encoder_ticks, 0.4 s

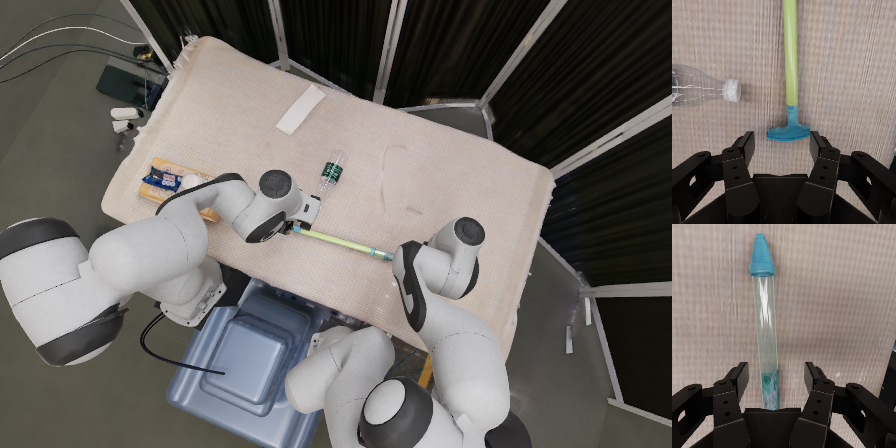R joints -126 22 103 -155 -35 136 46, 343 -362 100, -13 2 -99, -98 -13 13, 55. L joints 2 -18 -41 -164 -23 148 19, 292 49 117, 0 0 -100, -99 -13 0, 55. Camera 126 -178 1204, 18 9 -98, 44 -90 0
617,2304,3220,282,1650,3595,2567,55,2069,1840,1578,187,1792,3728,2260,55

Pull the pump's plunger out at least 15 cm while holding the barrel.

573,2353,3262,290,1646,3547,2560,55,2050,1781,1597,190,1772,3665,2276,55
